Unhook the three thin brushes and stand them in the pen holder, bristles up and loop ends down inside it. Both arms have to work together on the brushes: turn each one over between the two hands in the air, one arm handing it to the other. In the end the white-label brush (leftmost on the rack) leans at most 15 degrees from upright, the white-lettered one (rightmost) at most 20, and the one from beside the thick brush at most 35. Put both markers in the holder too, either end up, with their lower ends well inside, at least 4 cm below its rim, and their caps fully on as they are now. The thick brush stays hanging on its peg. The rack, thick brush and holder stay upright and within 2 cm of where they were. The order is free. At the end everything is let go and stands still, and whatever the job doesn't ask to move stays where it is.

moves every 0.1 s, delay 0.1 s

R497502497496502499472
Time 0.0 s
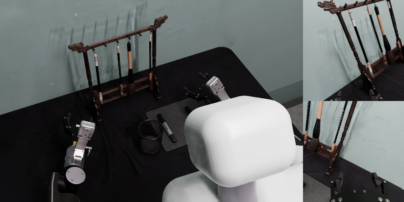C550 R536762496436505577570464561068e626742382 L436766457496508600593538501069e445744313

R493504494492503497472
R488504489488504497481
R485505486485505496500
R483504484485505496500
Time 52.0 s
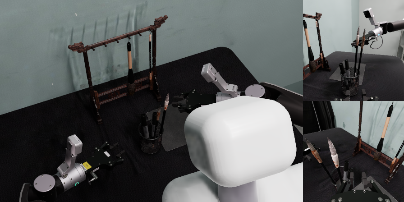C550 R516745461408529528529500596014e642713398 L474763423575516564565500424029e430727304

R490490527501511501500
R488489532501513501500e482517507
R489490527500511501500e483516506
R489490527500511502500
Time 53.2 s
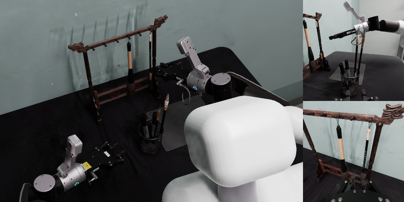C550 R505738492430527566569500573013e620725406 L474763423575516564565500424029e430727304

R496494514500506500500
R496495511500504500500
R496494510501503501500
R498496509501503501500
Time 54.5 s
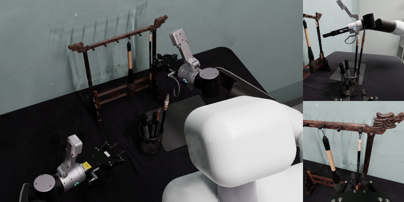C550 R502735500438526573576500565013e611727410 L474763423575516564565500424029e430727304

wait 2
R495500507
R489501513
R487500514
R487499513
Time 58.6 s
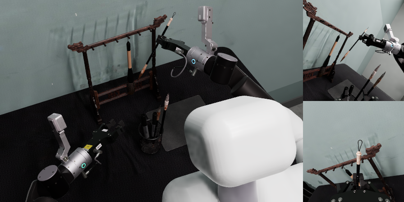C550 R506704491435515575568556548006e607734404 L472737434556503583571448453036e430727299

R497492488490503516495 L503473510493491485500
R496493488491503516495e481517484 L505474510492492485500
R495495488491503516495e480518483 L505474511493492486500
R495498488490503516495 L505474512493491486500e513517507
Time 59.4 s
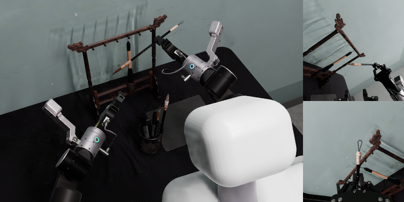C550 R503700482438505578536591522006e594746391 L474719444532505595548413489036e438736305

R493499489491502516495 L509474513494491486500
R494500489491502516495 L511475513494492485500
R494500489490503517495e492505490 L511475514494492485500
R494499489490503517495e496503493 L512475514494492485500
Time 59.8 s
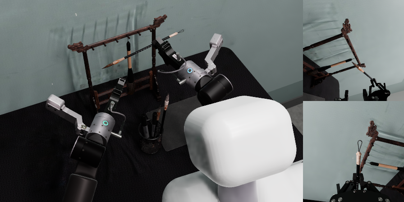C550 R501700478441502580513599507006e588749385 L476711449519511598529404505036e444742317

R493499488492502515495 L513475514494492485500
R495499492495501509495 L512477513494493486500
R496501496498500503495e508497507 L511479511495494489500
Re514495514 L508484510497495491500
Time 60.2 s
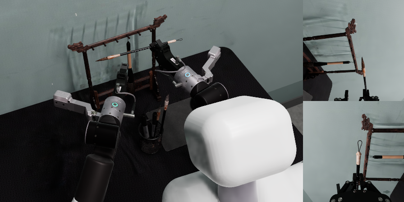C550 R499700475442500582499600499006e587750383 L480703454510518598508402517036e451744332

L505490506499498495500
L503494505498498496500
L502494506497497495500
Re510496510 L505492506498497496500
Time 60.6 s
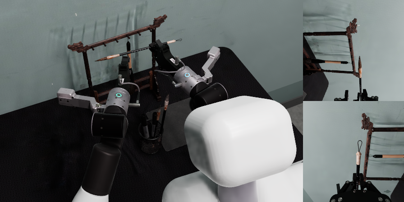C550 R499699475442500581500600500006e590749386 L481700456507520598499402521036e454743340

Re512495511 L504493505498497496500
L504494505498498496500
L503494505498498496500
L502495504498498497500e495491510
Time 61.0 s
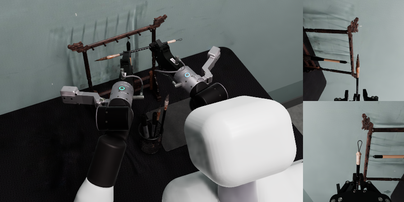C550 R499699475442500582500600500006e592748387 L482698458505523597492403524036e456742345

L502497503e493493505
Re506497506
Re505497505
hold
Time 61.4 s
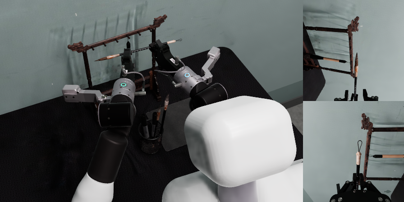C550 R499699475442500582500600500006e592747388 L483697459504524597491403524036e456740347

hold
hold
hold
L497502510
L495503521
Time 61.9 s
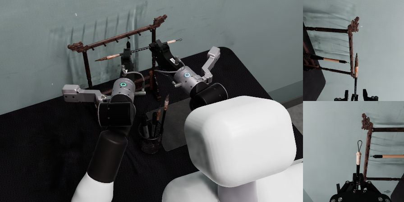C550 R499699475442500582500600500006e593747389 L482698460504524597491403524036e456740348

L498504522
L501504519
L502503514
Re504497505 L502502509e497496504
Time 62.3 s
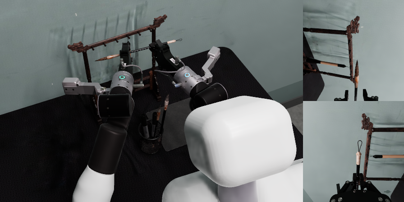C550 R499699475442500582500600500006e593747389 L481699468504524597491403524036e456739351

Re504497504 L502500504500500500464e496496502
L500500501500500500464
L500500500500500500477
L500500500500500500495
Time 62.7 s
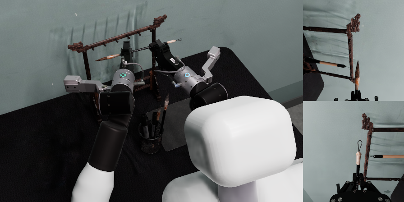C550 R499699475442500582500600500006e594747390 L482699469504524597491403524006e456738352

L500500500500500500495
L500500500500500500495
R500500500500500500525
R500500500500500500525
R500500500500500500519
R500500500500500500505
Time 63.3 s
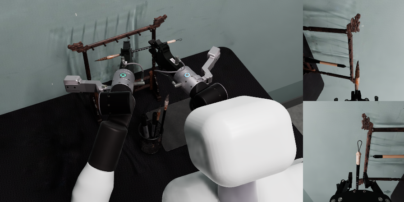C550 R499699475442500582500600500029e594747390 L482699469504524597491403524006e456738352

hold
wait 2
R511500490
R521500480
R528504478504498497500 L500501500501502504495
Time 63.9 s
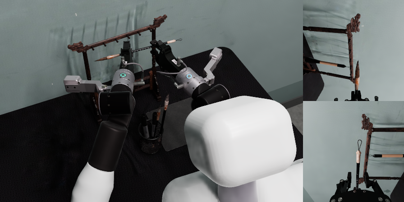C550 R503699471442500581500600500030e599747387 L482699469504524597491403524006e456738351

R530508480508496495500 L500502499501503507495
R526510485507497495500 L500503498500502507495
R521513489510496493500 L502503497500505511495
R520514492515494492500 L503503496501507516495
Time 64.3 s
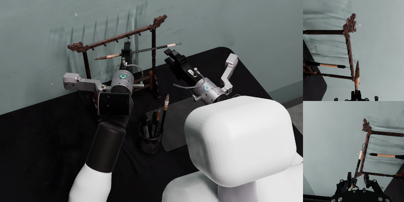C550 R512701465437493577506599514030e615746380 L482701469506524597504403524006e452736350

R522519494515493490500 L501503496501507517495
R521521495514493489500 L502503495501507518495e478488492
R522520496515494490500 L501503495501507518495e478487492
R521520496515494490500 L501503496501508518495
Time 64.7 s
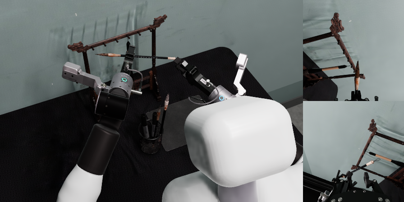C550 R520706462427483567515591539030e632740375 L483702467510525596531407521006e445733347

R520522495515494489500 L502503496501508518495
R519521495515493489500 L501504496501507518495
R518523495515493489500 L502504495502508517495
R517523496516494490500 L502504494502508517495
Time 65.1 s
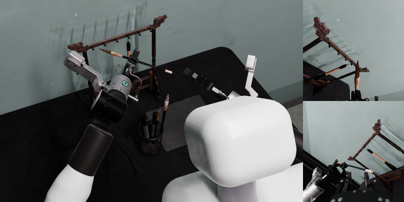C550 R528713459418480554521577561030e644731372 L484704465515527595556418514006e439728344

R515525495515493490500 L502505493502508517495
R515526495515493490500 L503505493502509517495
R514527495515494490500 L503507493502509517495
R512528494515494490500 L503507492503510517495
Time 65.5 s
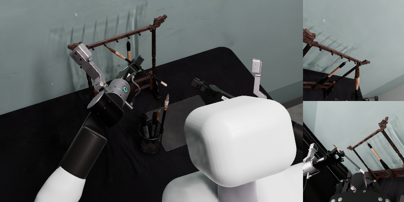C550 R533722456411480540523557579030e648725373 L485706463520528594576435504006e433724340

R510530493515493491500 L504508490503511516495
R509531494515493491500 L503509490503510516495
R507532494515493490500 L504511489504511515495
R506531494516493491500 L505512487504512514495
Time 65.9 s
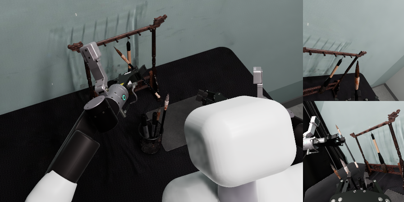C550 R536735452405485526519533592030e648724375 L487710459529528591588454486006e428720335

R506532494516493491500e493508505 L504514486504512514495
R505533494515493491500 L505515485504512513495
R505530494514494492500 L505516484503512512495
R504527494513494493500 L505515485503512510495
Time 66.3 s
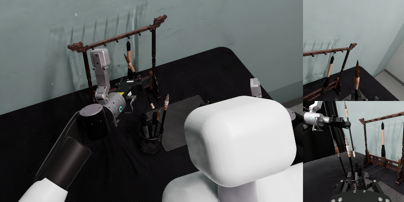C550 R539748449401493512512508599030e646726377 L490715453540529587591473468006e424716329

R503519496509496495500 L503511490502508507495
R501508500504499498500 L502511491502508507495
L504511489503510508495
L501510491503508507495
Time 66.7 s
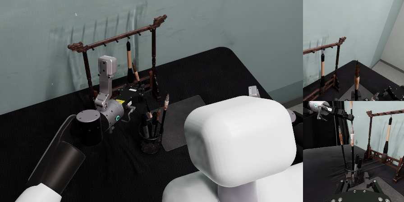C550 R540752448400496509509500600030e645727378 L492719449549531582587485454006e422713325

L500506495501504504495
L500505496501503503495
L501505495502504504495
L501506495501504504495
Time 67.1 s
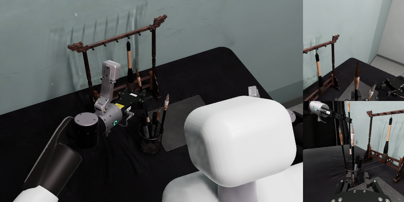C550 R540753448400496509509500600030e645727378 L493721446552531579585492447006e421711323

L501505495501504504495
L501505495502505504495
L500505495502505503495
L499503498
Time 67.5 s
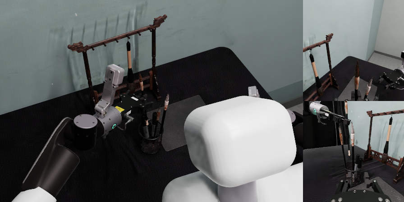C550 R540753448400496509509500600030e645727378 L494723444556532576581497441006e420710322

hold
hold
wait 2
L500507498
L501514497500499501495
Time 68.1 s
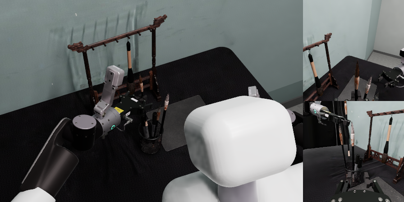C550 R540753448400496509509500600030e645727378 L493724444556532576581498441006e420710322

L502526497
L503531497
L501535498
L501535499
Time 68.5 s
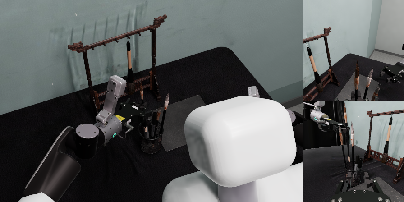C550 R540753448400496509509500600030e645727378 L493735444555533577581499442006e421713320

L501533498
L501532497
L501528497
L501524498
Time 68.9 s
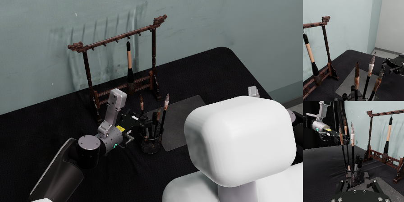C550 R540753448400496509509500600030e645727378 L493747443555533577581499442006e422715320

L501516499
L501510499
L501504499
L502502499
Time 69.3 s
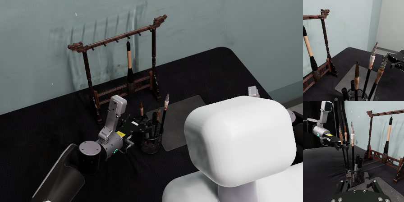C550 R540753448400496509509500600030e645727378 L493751443555533577581499442006e423717320

L502501499499501500516
L502501499499501500516
L501500500500500500513
hold
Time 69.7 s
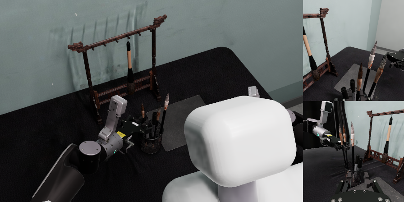C550 R540753448400496509509500600030e645727378 L493751443555534576581499442020e423717320

hold
hold
hold
L497499494
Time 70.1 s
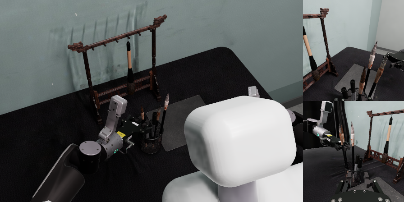C550 R540753448400496509509500600030e645727378 L493751443555534576581499442021e422716319

L492498489
L485498483
L482497479
R500500500500500500521 L479497478500500500529
